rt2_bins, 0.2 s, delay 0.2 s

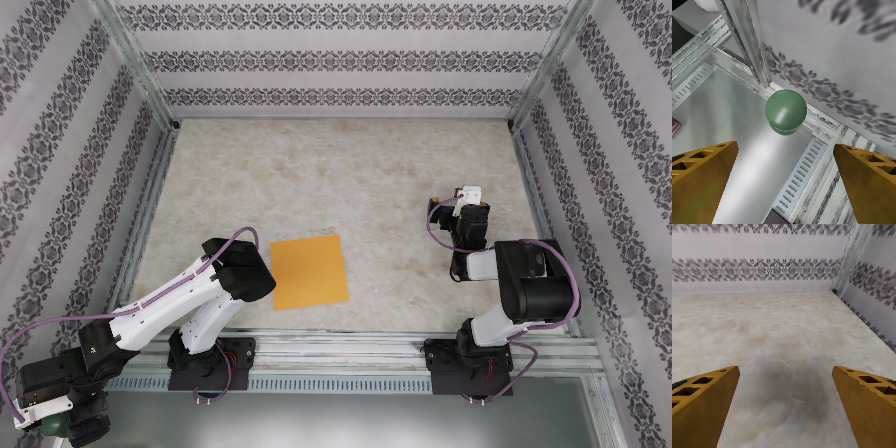R 380 -311 80, 92 -10 -37, -10 -99 1, 93. L -129 505 137, -35 54 -76, 84 55 0, 93. Camera -156 0 931, 48 1 -88, 1 -100 -1

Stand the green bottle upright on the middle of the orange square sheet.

0 128 128 128 128 128 128 0 126 131 123 128 127 127 0
